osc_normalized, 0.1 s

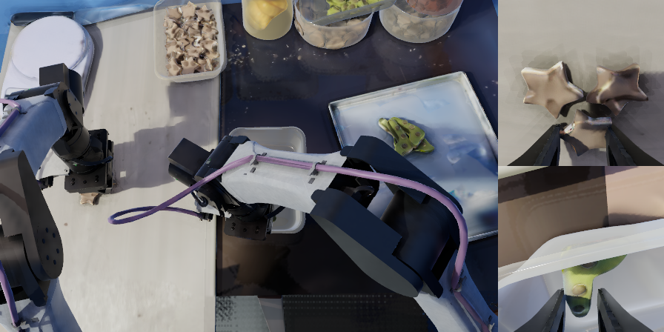R 281 10 18, 10 -17 -98, 93 -33 16, 22. L 384 270 35, -2 -1 -100, 100 -6 -2, 31. Camera -1 8 860, 41 1 -91, -14 -99 -8

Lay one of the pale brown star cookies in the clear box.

[0.003, -0.026, 0.089, 0.000, 0.013, -0.019, 0.51, -0.009, -0.020, 0.091, 0.000, 0.003, -0.032, 0.36]
